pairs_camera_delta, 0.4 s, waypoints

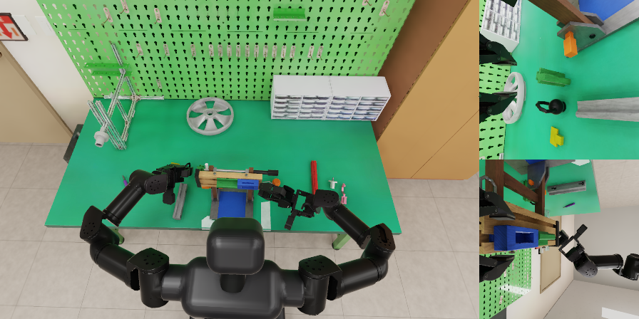R 94 132 1288, -94 -27 18, -1 -54 -84, 53. L -256 47 1442, 31 -13 94, -94 -17 29, 40. Camera 1428, 0 -54 -84

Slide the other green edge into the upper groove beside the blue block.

R: position x=+0 y=+0 z=+0 rotation rx=+0.7 ry=+0.0 rz=+0.3 grip=+1 | L: position x=-15 y=+20 z=+41 rotation rx=+3.4 ry=-6.5 rz=+2.6 grip=+1
